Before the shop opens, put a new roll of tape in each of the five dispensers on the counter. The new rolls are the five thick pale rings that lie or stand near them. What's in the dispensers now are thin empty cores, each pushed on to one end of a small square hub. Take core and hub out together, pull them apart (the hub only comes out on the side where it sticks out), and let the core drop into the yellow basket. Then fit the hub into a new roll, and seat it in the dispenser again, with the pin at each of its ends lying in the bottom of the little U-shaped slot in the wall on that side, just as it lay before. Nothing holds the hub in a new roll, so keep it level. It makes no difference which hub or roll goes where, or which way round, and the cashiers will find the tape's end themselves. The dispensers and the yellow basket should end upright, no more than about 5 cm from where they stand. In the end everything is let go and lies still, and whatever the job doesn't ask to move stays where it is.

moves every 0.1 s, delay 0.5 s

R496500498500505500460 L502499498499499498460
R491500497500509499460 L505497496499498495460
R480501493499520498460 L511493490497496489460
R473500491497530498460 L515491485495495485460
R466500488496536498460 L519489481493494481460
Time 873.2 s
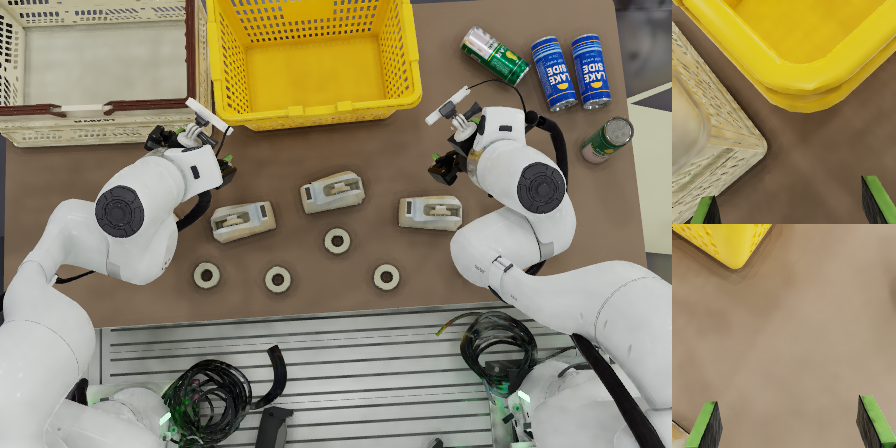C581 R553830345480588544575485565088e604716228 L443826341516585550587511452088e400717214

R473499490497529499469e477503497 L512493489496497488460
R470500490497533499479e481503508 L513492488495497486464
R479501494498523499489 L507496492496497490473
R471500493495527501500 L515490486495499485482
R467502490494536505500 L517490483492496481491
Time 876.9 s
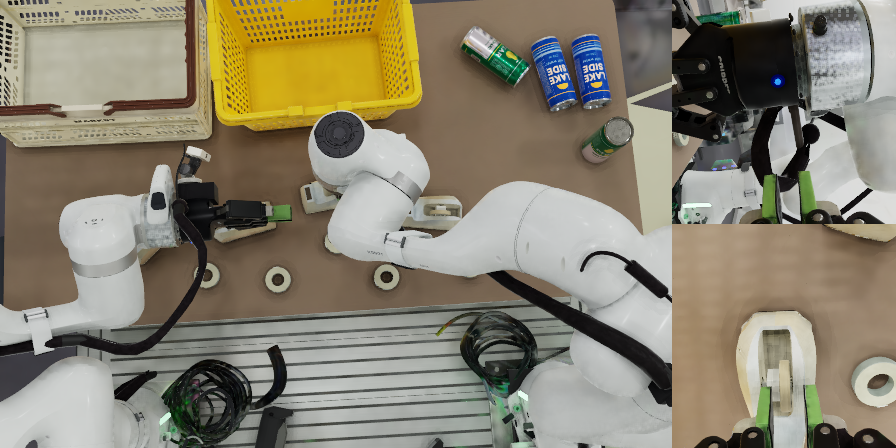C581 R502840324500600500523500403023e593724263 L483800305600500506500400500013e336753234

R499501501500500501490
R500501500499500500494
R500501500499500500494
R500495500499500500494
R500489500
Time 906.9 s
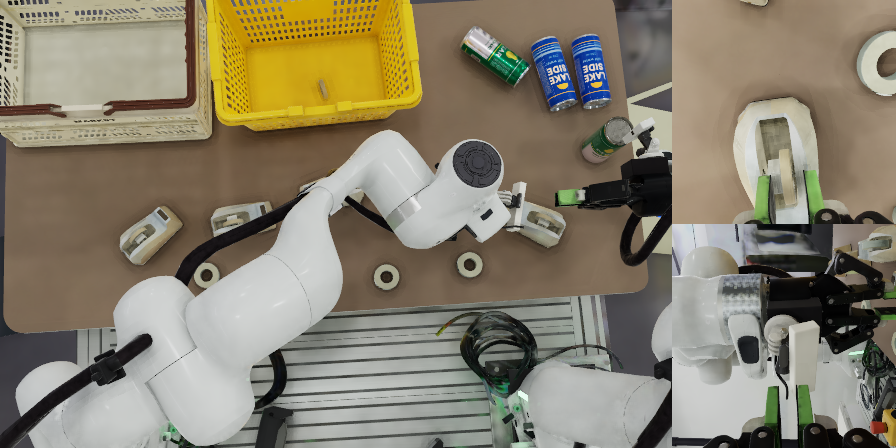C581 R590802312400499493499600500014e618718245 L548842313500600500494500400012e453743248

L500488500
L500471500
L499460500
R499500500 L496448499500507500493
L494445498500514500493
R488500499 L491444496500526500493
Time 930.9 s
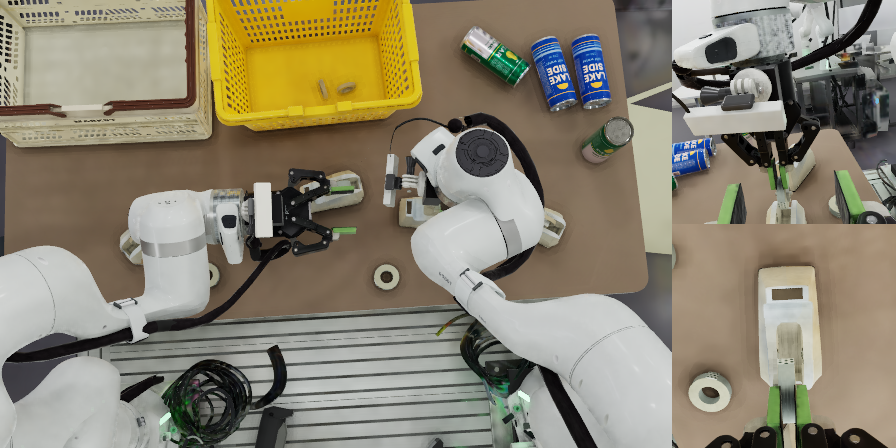C581 R549829314501600499506501600011e600717217 L509801307600500506506500400059e384722239

R496503503
R496508503500499500490
R497510502
R499514501
R500515500
R501516499
R500516500
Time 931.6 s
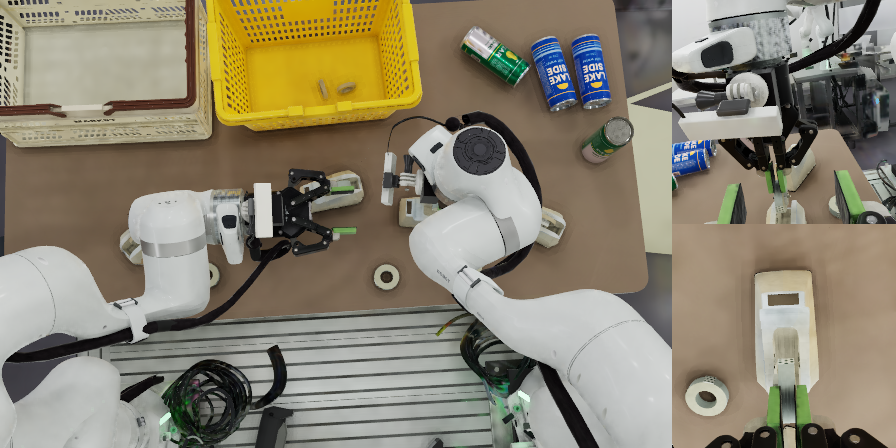C581 R547830315501600499506501600011e599717219 L509801307600500506506500400059e384722239

R500514500
R500512500
R500507500
R500505499
R500505499
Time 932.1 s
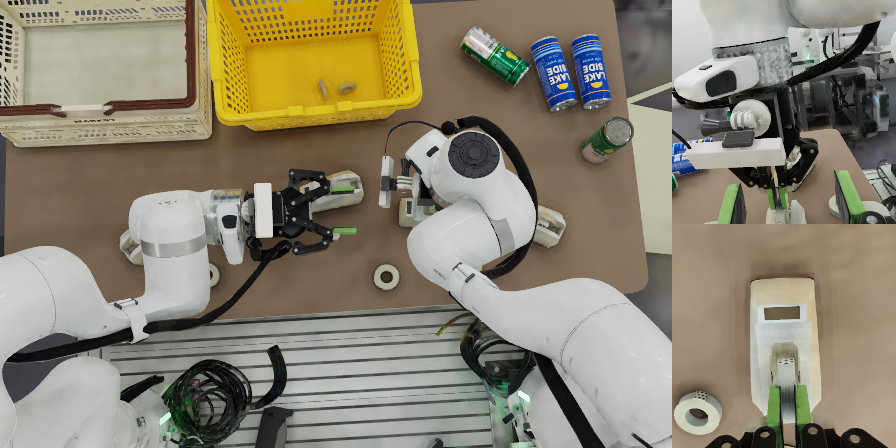C581 R547838316501600499505501600011e598716223 L509801307600500506506500400059e384722238

R501505499
R501505499
R501505499
R501505499
R501505499
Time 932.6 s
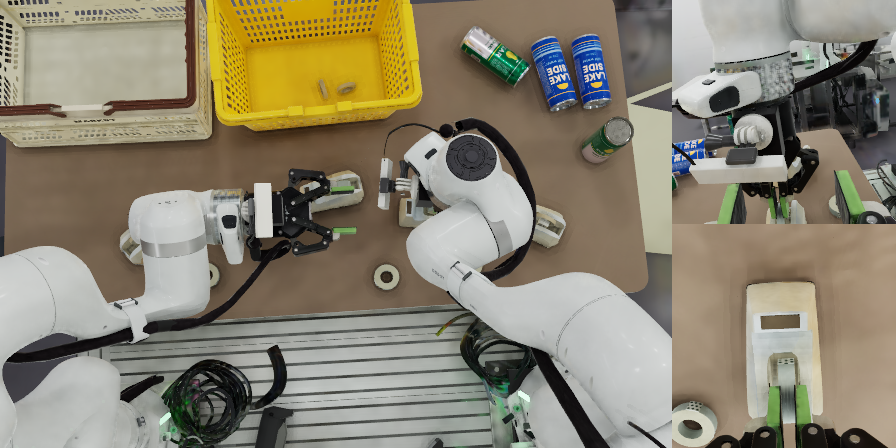C581 R547840316501600499505501600011e598716224 L509801307600500506506500400059e384722238

R501505499
R501505499
R501505499
R501505499
R501505499
R501505499
R501505499
R501503499
R501500499
R501494499
R501487499
R500479499
R500477498
R500483498
R500487498
R500494498
R500496498
R500499497
R500499498
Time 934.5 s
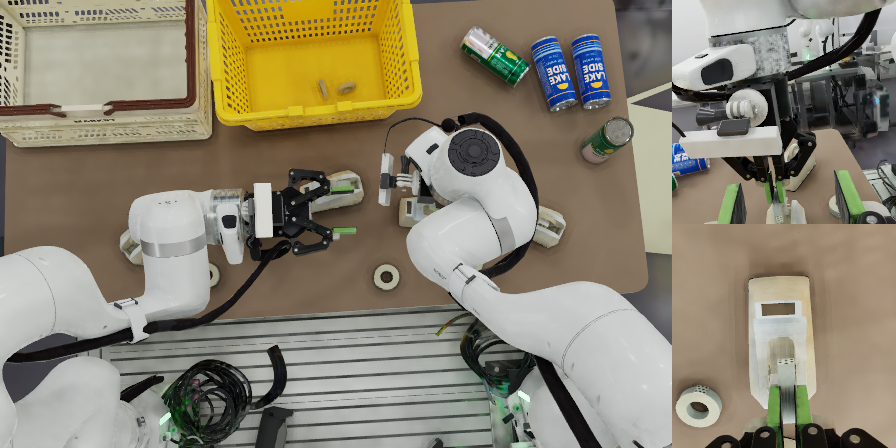C581 R547832316501600500505500600011e598716220 L509801307600500506506500400059e384722238

R500499498
R500499498
R500499498
hold
hold
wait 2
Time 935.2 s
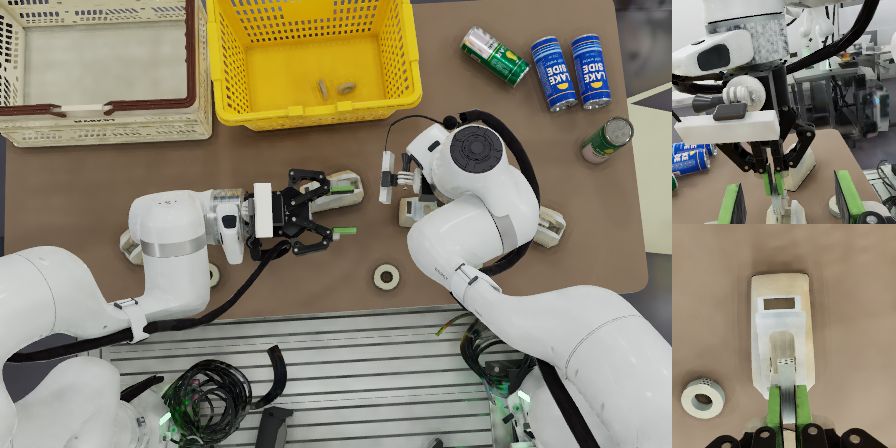C581 R547830316501600499505501600011e599717219 L509801307600500506506500400059e384722238

hold
R500502500
R500503500
R499508500
R499512501
R499516501
R499516502
R499515502
R500516502
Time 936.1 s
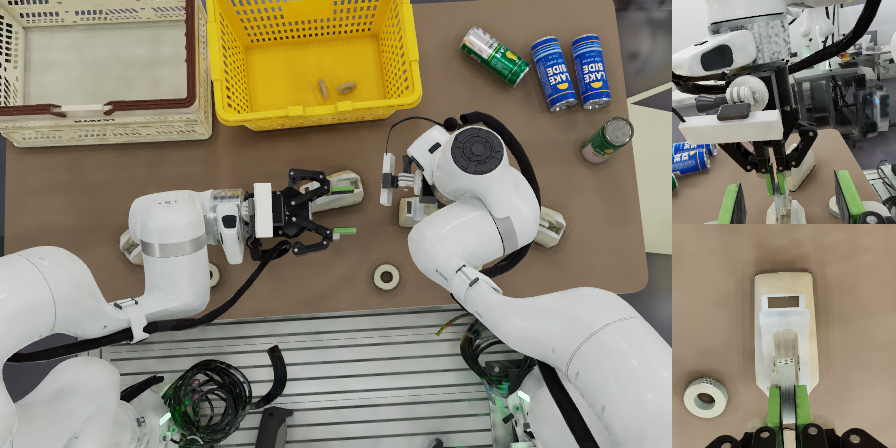C581 R548831315501600499505501600011e599717219 L509801307600500506506500400059e384722238

R500513502
R500510502
R500505502
R500506501
R500505501
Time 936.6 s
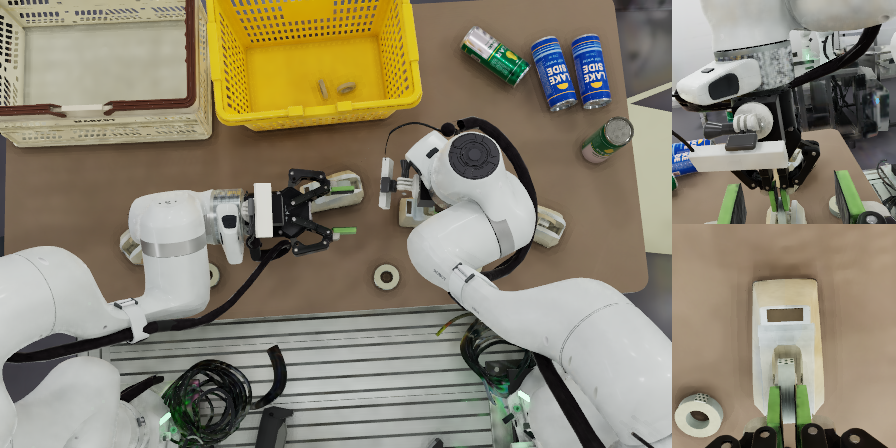C581 R547839315500600499505501600011e598716223 L509801307600500506506500400059e384722238

R500505501
R500505501
R500505501
R500505501
R500505501
R500505501
R500505501
R500505501
R500505501
R500505501
R500505501
R500505501
R500503501
R500501501
R500494501
R500487501
R501480500
R501478500
R500483500
R499487500
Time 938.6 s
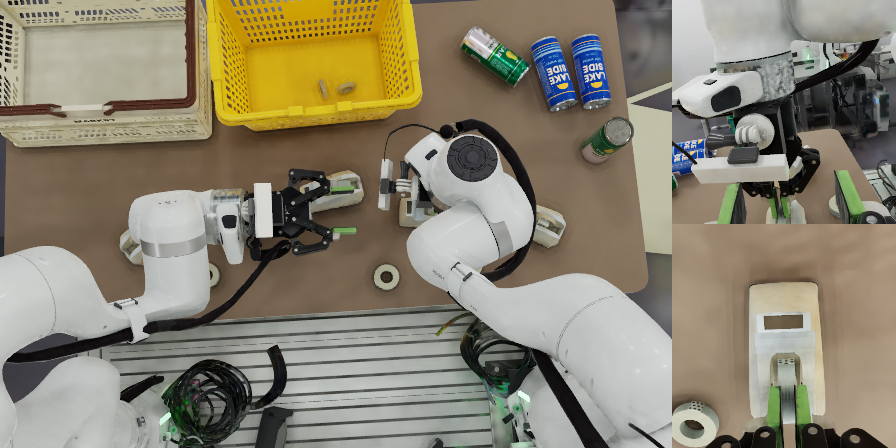C581 R547840315501600499505501600011e598716224 L509801307600500506506500400059e384722238

R500494500
R500497500
hold
hold
hold
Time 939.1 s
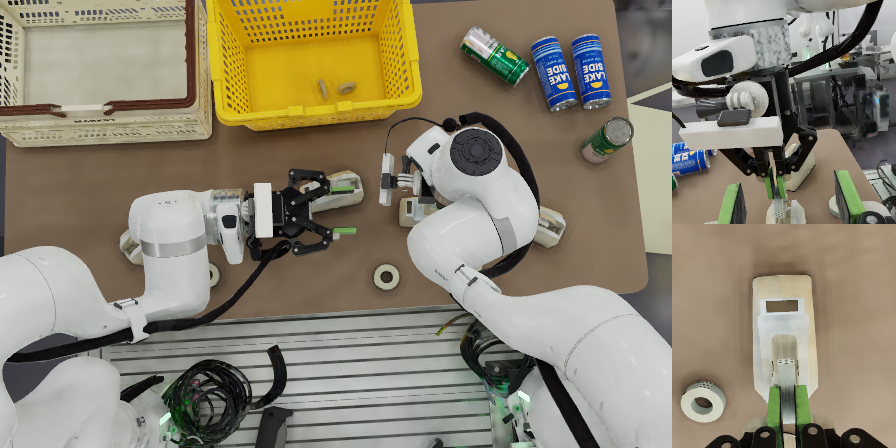C581 R547831316501600499505501600011e599717219 L509801307600500506506500400059e384722238

hold
R501502501
R502503501
R502508501
R501512501
R500516501
R500516501
R500516502
R500515502
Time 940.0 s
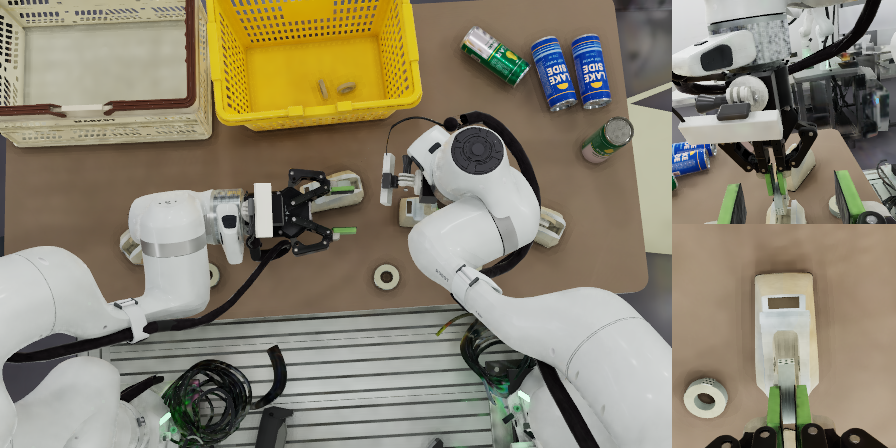C581 R548831315501600499505501600011e599717219 L509801307600500506506500400059e384722238

R500512502
R501508502
R501504502
R500503501
R501502501
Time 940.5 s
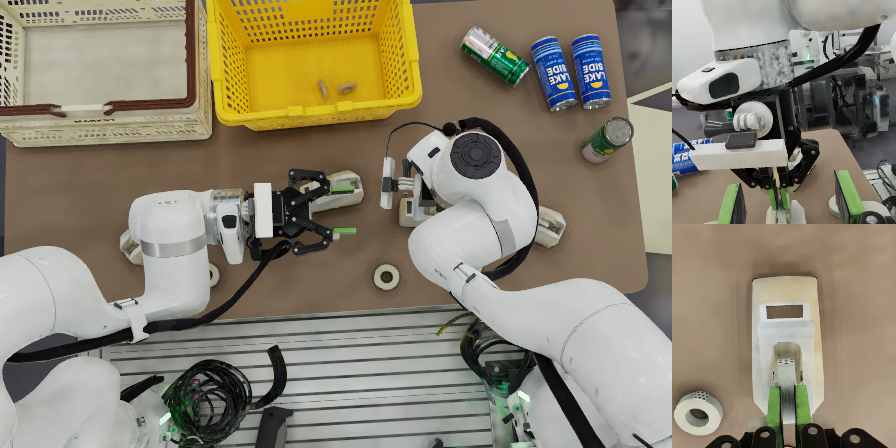C581 R548839315500600499505501600011e598716223 L509801307600500506506500400059e384722238

R501502501
R501502501
R501502501
R501502501
R501502501
R501502500
R500502500
R500502500
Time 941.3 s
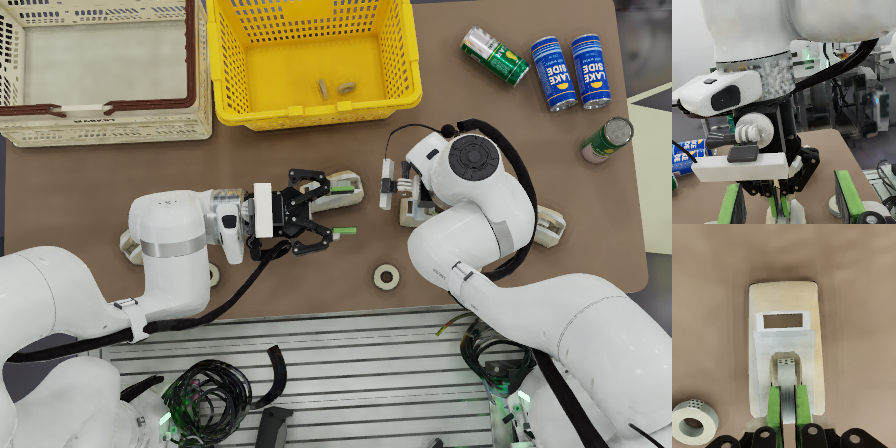C581 R548840316501600499505501600011e598716225 L509801307600500506506500400059e384722238

R500502500
R500502500
R500501500500500500514
R500501500500500500513
R501501500500500500513
hold
R499495500
R499492499
R500485499
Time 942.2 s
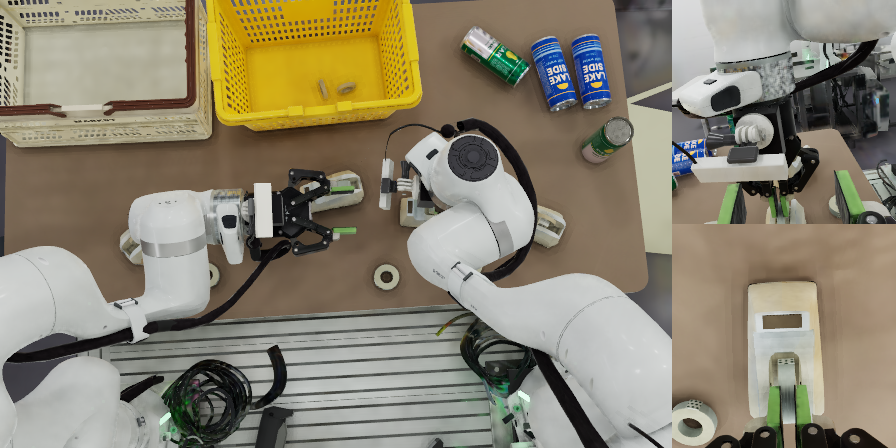C581 R548841316501600499505501600020e598716225 L509801307600500506506500400059e384722238

R500481499
R500480499
R500484498
R500491498
R499496498
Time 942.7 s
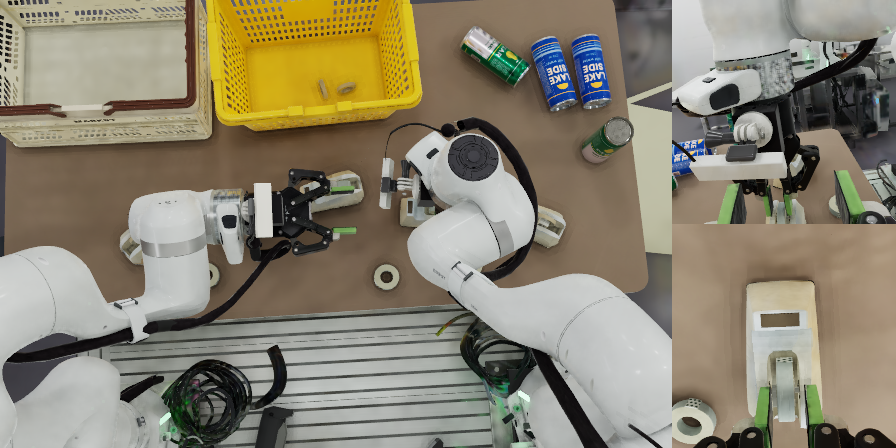C581 R548838316501600500505500600024e598716223 L509801307600500506506500400059e384722238

R499499499
R499499499
hold
hold
hold
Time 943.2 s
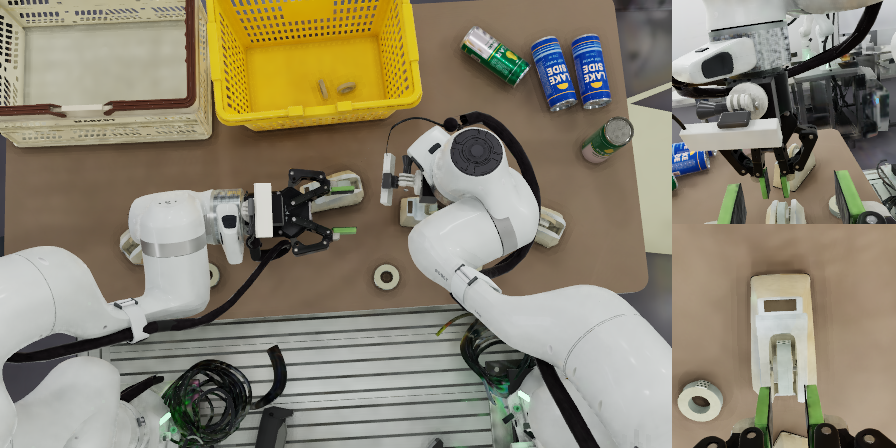C581 R548832316501600500505500600024e599717219 L509801307600500506506500400059e384722238

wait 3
R507500499500501500500 L501500500494500500460
R514500498500503500500 L502500500489500500460
R533501496500508500500 L506500500478500499460
R546501495501511500500 L510500501467500498466
R560502494501514500500 L513500502459500498475
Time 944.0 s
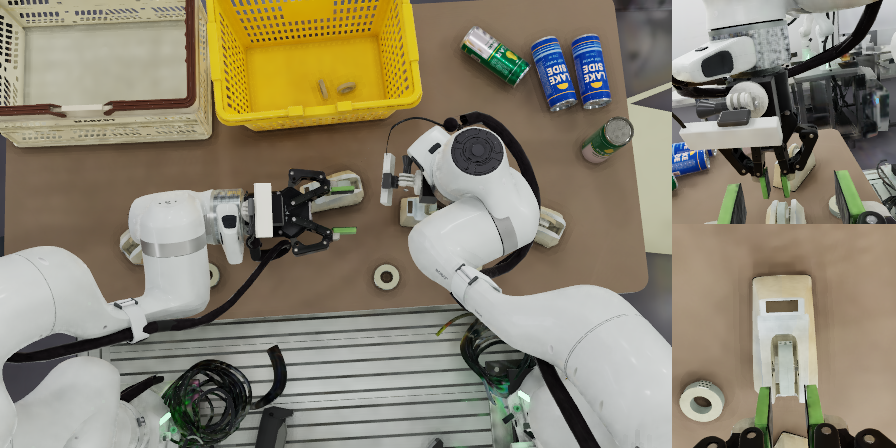C581 R548832316501600499505501600024e599717218 L509801307600500506506500400059e385722239

R563502493500515500500 L513500502454500498484
R565503493500515500500 L513500502453500498493e516497501
R564502494500514500500 L513501502453500497500e519497500
R551502495501511499500 L514501502455500498500
R540501496500509499500 L513500501458500498500
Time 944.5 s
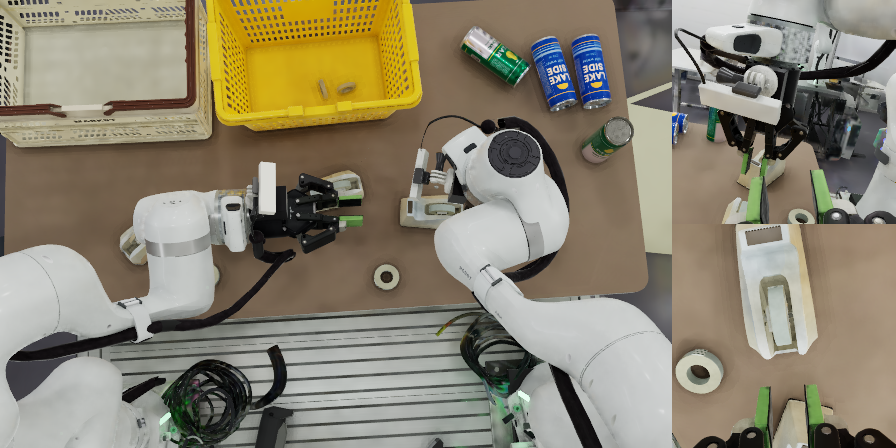C581 R566832314500600500521500598024e600718211 L513801307600500506505452413021e387722240

R520501499500505499500 L508499503469499498500
R511501499 L506500501478499498500
R502500500 L504500500489500499500
R502500500 Le505499497
Le504499497
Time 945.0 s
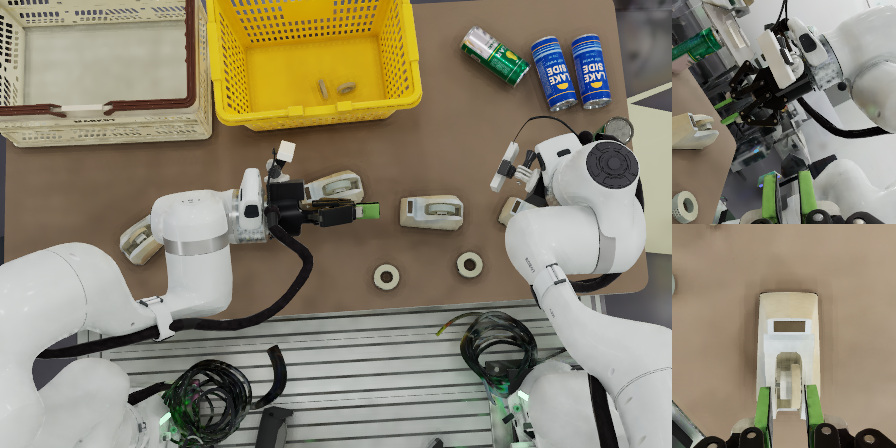C581 R594833311500600499544501590024e601721201 L519801307600500505501402481013e393721241

hold
hold
hold
hold
hold
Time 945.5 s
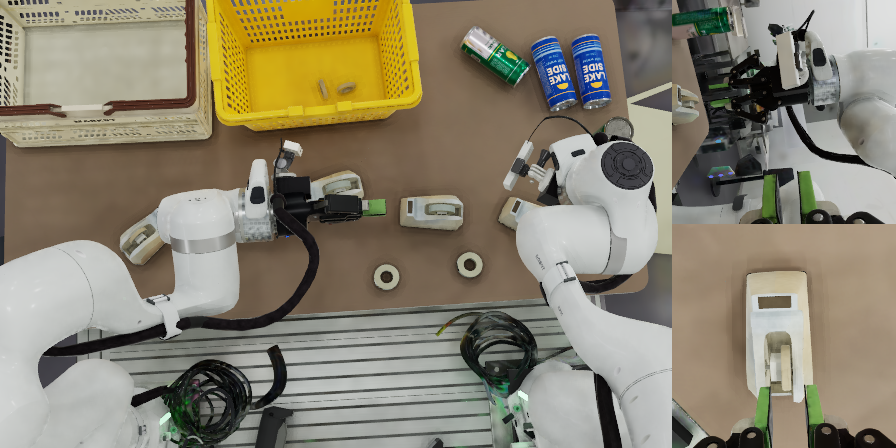C581 R597833311500600499545501589024e600721201 L520801308600500506500400500013e394721242

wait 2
R500502499
R499504499
R498508499
R498511500
R498515501
R498516501
R498512501
R498509501
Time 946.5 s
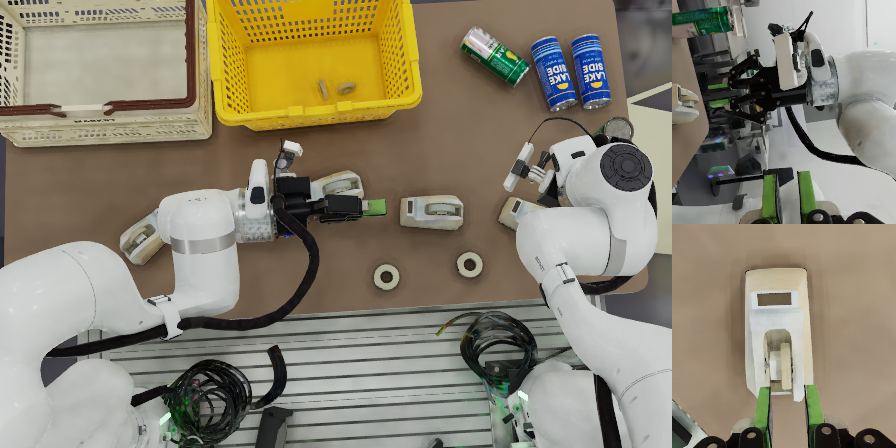C581 R597834311501600499545500589024e600721201 L521801308600500506500400500013e395721241

R497504501
R497503501
R498501501500500500476
R498502500500500500476
R498502500500500501479
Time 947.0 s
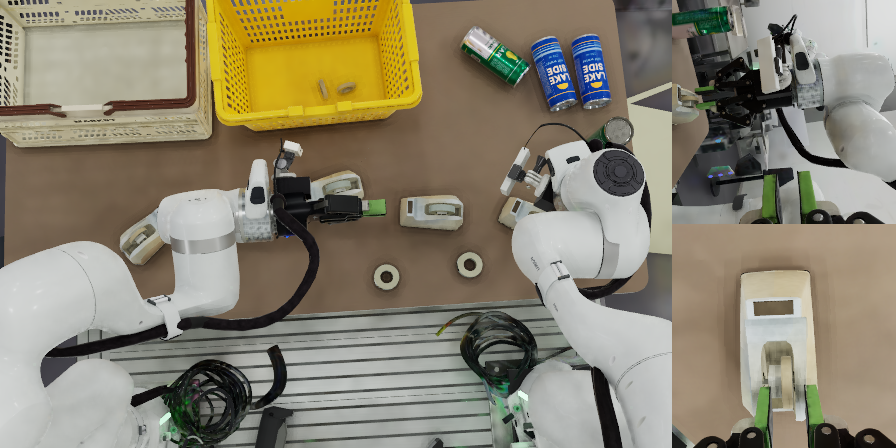C581 R597840311501600499545500589024e600720204 L521801308600500506500400500013e395721241

R499502500500500501489
R499501500500500501494
R499501500500500500494
R499495500500500500494
R499489500
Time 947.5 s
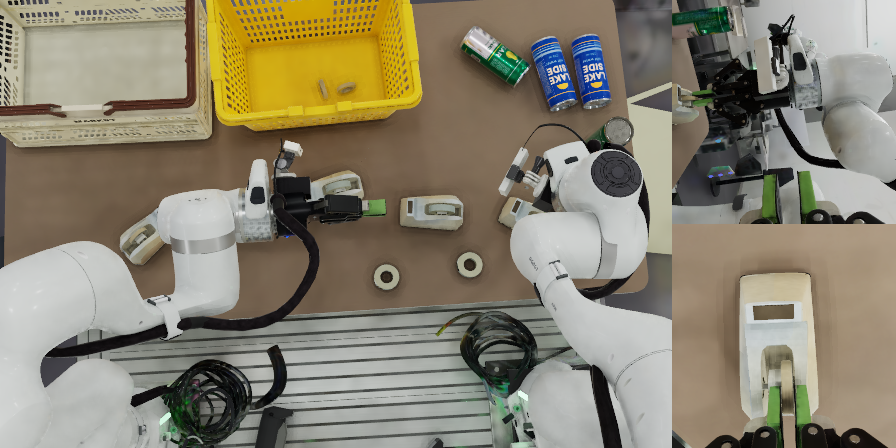C581 R597841311501600499545500589007e600720204 L521801308600500506500400500013e395721241

R498472500
R499459499
R491447499499505500494
R482444498499509500494
R462443498499517500494
R448445497499524501494
R437456496499528500494
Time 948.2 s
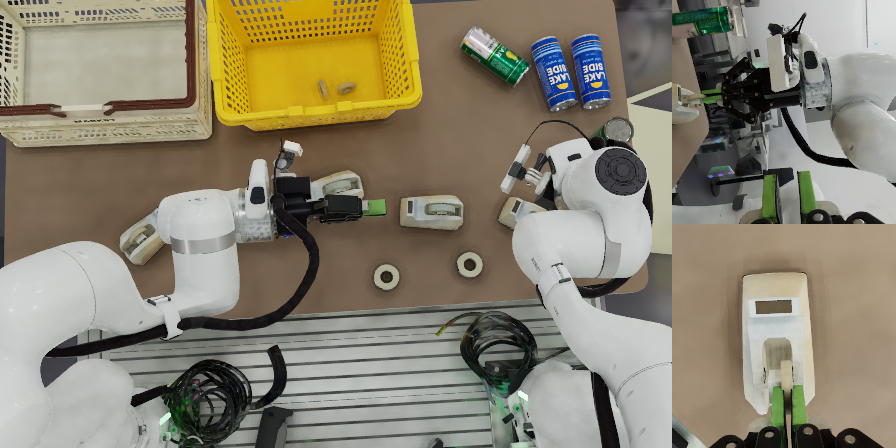C581 R596832311501600500545499589007e599721200 L521801308600500506500400500013e395721241

R434465497499531500494
R433482498499532500494
R433491499499531500494
R439499499499529500494 L503500500
R443499499499526500494e490494518 L505500501
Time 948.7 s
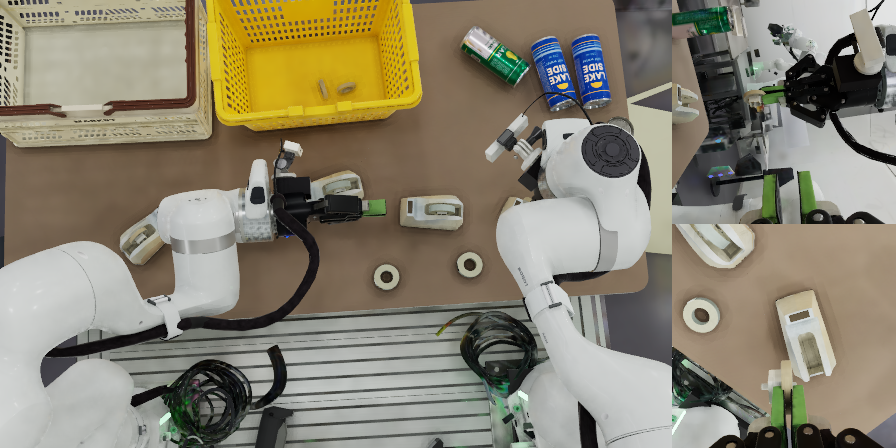C581 R576804310500600500574500567007e596725192 L521801308600500506500400500013e395721241

R460499500499519500494e494495515 L513501501
R472499501499512500494 L519502502
R489499501500506500494 L514501501
R495500500 L505500501
L496499502
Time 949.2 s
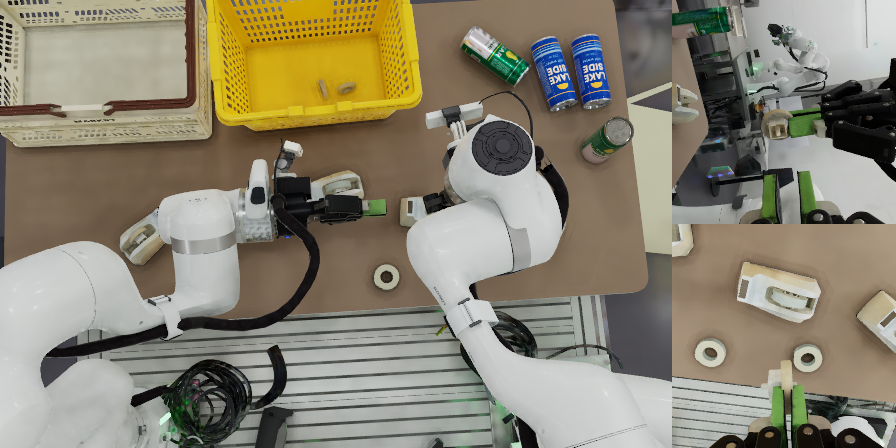C581 R544799308500600500599500517007e589725196 L521801307600499506499400500013e397721241

L497500501
hold
hold
hold
hold
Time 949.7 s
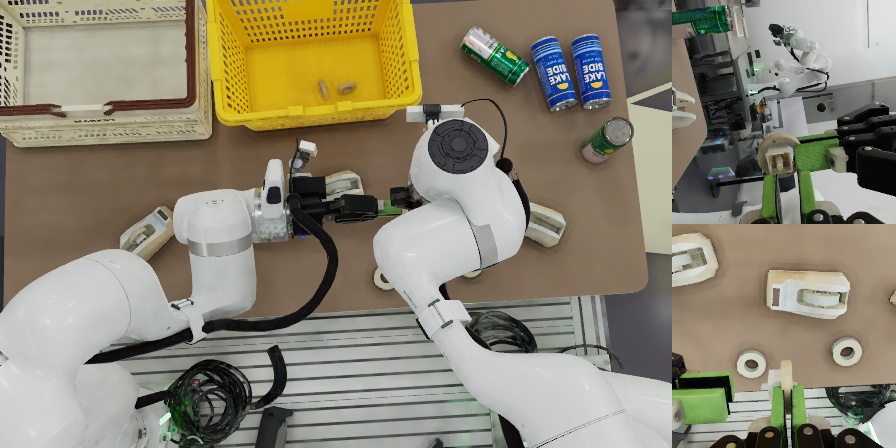C581 R537799309500600499600500506007e587723200 L526801308600499506499400500013e405720238

hold
hold
hold
L502502500
L504503500
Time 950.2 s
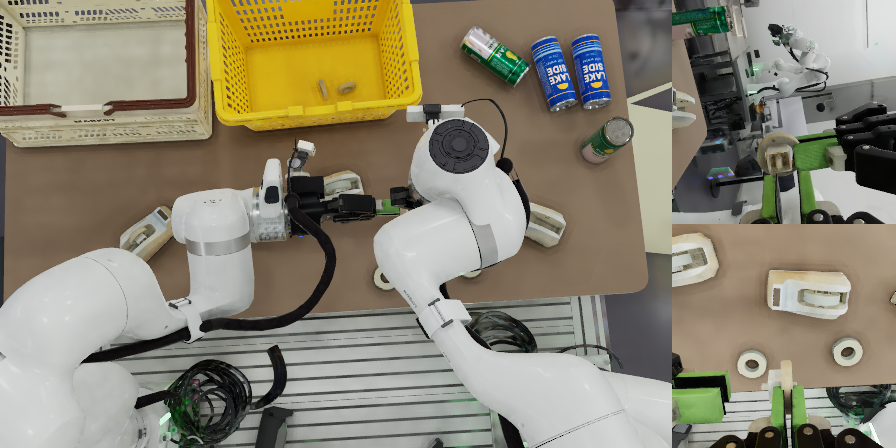C581 R537799308500600499600500506007e587723200 L526801308600500506500400500013e405720238

L509503500e525499488
L513501501e533500482
L514501501e535502481
L513500502
L509499501
L505501502
L501499502499499500486
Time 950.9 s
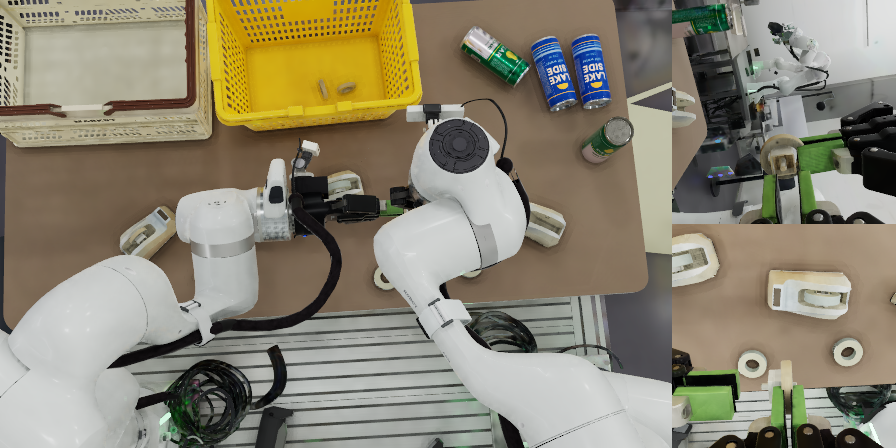C581 R537799309500600499600500506007e587723200 L529802308600500505500400499013e413720234

L502499501499499500486
L502499500500499500489e502500498
hold
hold
hold
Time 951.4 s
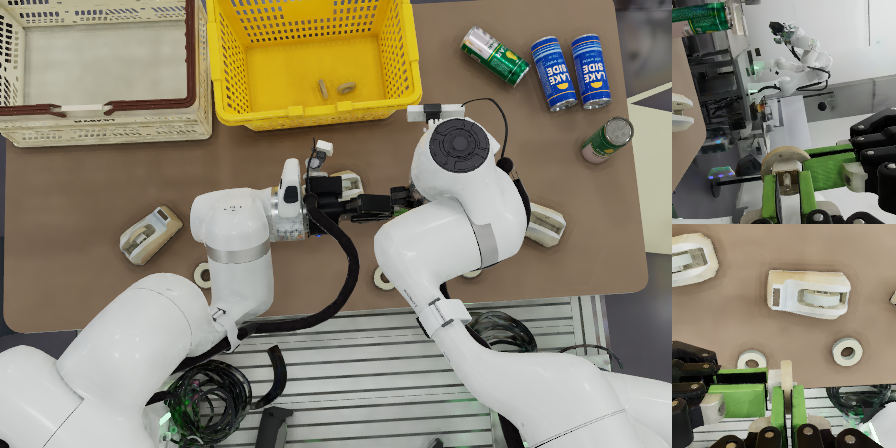C581 R537799309500600499600500506007e587723200 L533802308600500505500400500011e424721229

L498500500
L494500500
L484500499
L476500499
R502497504 L464501499
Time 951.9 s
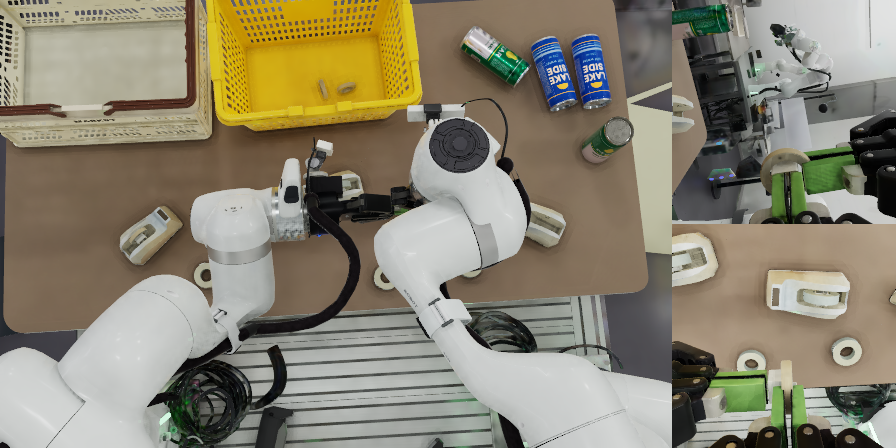C581 R537799309500600499600500506007e587723200 L533802308600500506500400500003e419721231

R500493508 L457500499e421508528
R493484523501499500494 L462500496
R489478536502500500494 L473503494
R483484553503500500494 L486501497
R480494560503500500494 L493500499
R477501564504500500494 L500501498
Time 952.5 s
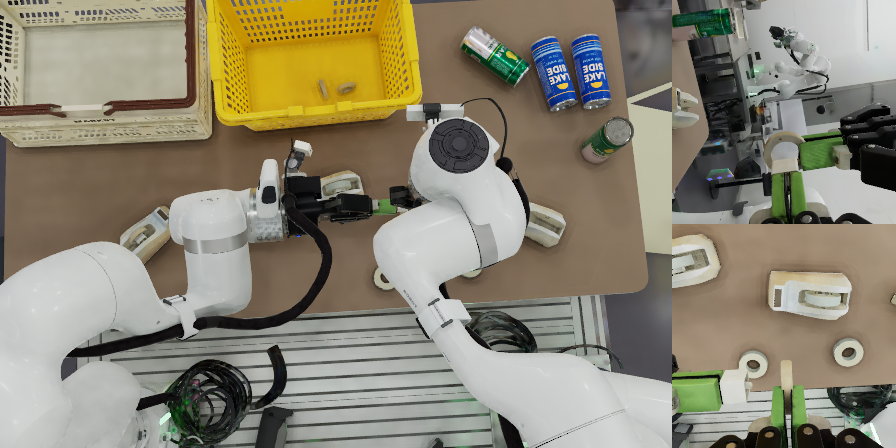C581 R536797310500600500600500506007e587722204 L519802309600499507499400500003e397721242

R478499565504500500494 L500501498
R478499564504500499494 L499501500
R478499564503500500494
R478500565504500500494
R479498564504501499494
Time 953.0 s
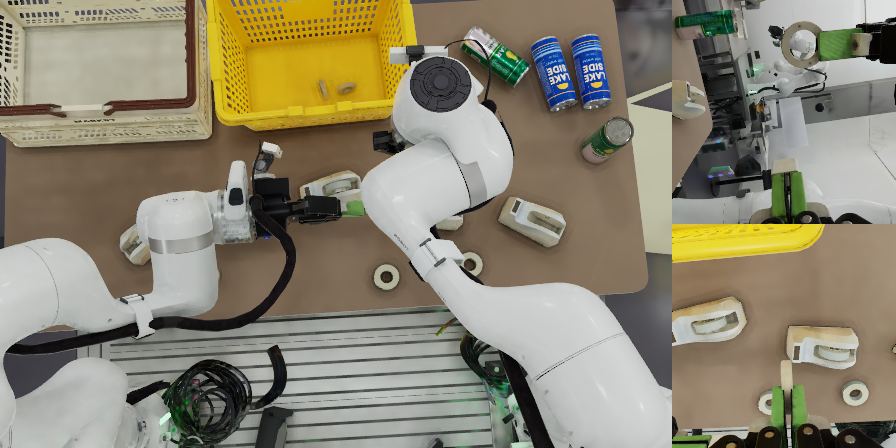C581 R528792336499600506600501506007e589720228 L513802307600500506500400500003e384723242

R480497554504501499494
R484496548503500499494e476533540
R492497533
R493499519
R498499507
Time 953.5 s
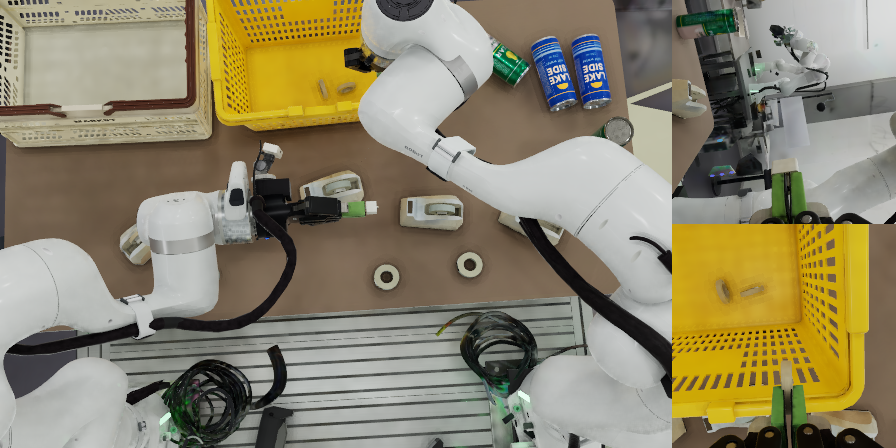C581 R516792370498599514600501506007e598727268 L512802307600500506500400500003e384723242

R501499503
hold
hold
R501500500500500500517 L493500500
R501499500500500500517 L486499499
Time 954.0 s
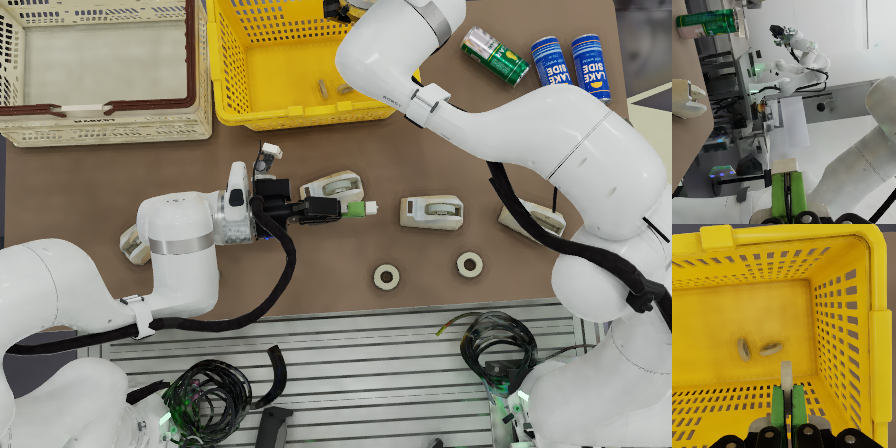C581 R511791384498599516600501506007e591738283 L512802307600500506500400500003e384723242

R501499497500500501517 L476498498
R500500494500500503507 L472497497
R500503482498500511490 L482498498
R501506472497500517490 L493499498
R505508459497500523493 L502502499
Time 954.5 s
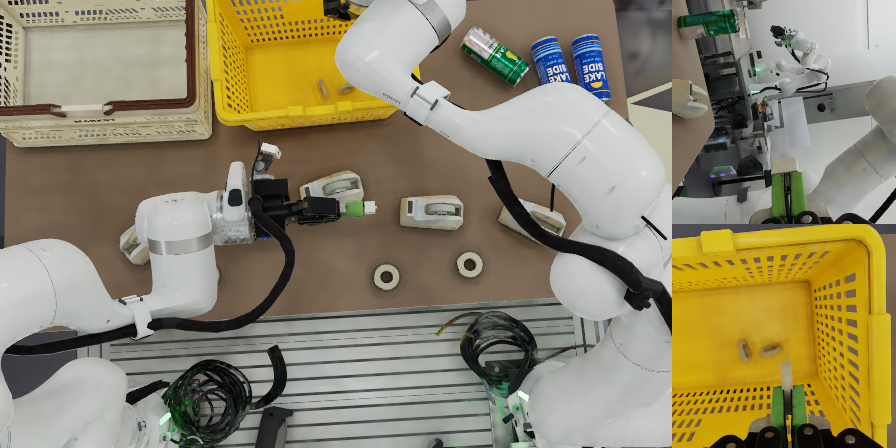C581 R511791384498599516600501506017e592737282 L510802307600500507500400500003e381724242

R502508453497499525500 L502502500
R503507467498500516500
R501501474498499513500
R495499478498499514500
R505508474497499514500e461489448
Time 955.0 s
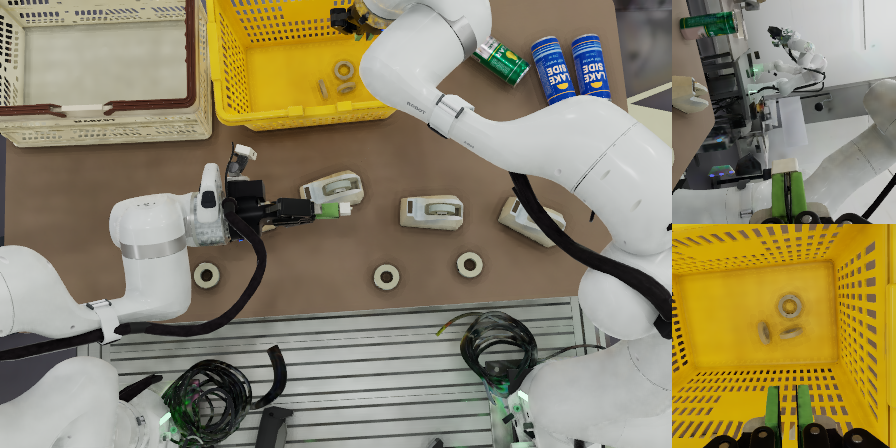C581 R511792374476596512597523506013e599729273 L502801306600500506500400500003e371726239

R501508475499500513500
R495499467498499520500
R501502476499499515500
R503506468498498520500
R499503458497498525500
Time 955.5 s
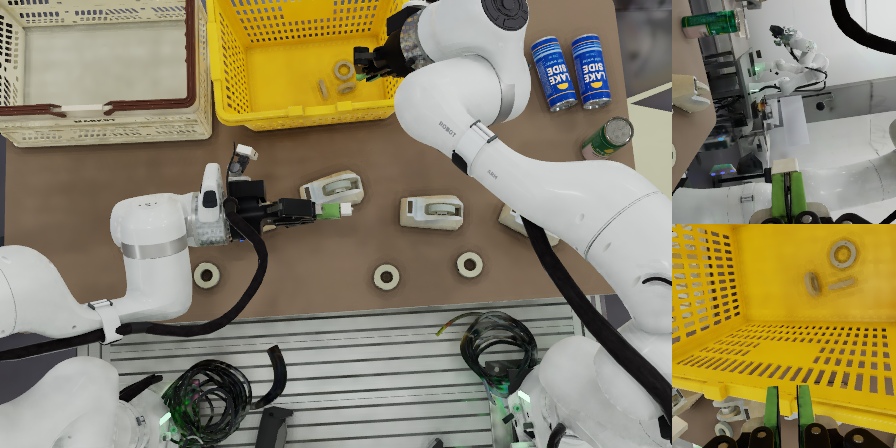C581 R513797359451587507587549505014e598719249 L502801306600500506500400500003e372726239

R503506447497498530500
R503508448498498529500
R501506450498497530500
R504506451498497529500
R503505451498497528500e517496505
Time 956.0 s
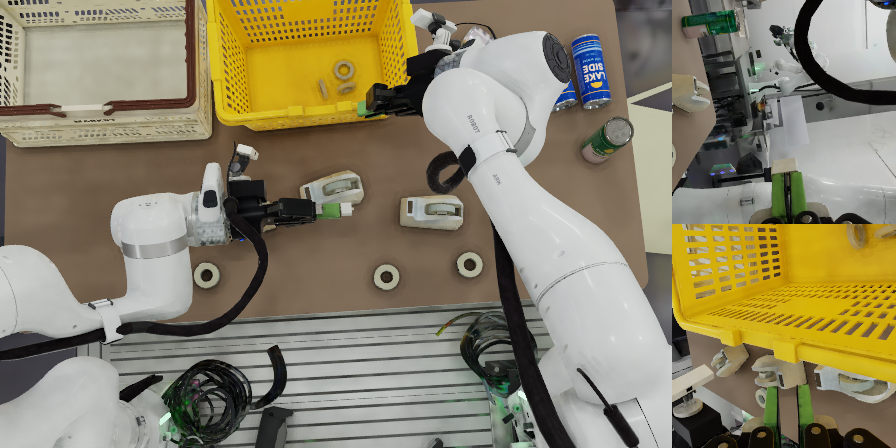C581 R512797342423564501564577503014e586718231 L502801306600500506500400500003e372726239

R501504461499498522500e517495512
R501505472499499517500
R500501486499499510500
R499500493500499505500
hold
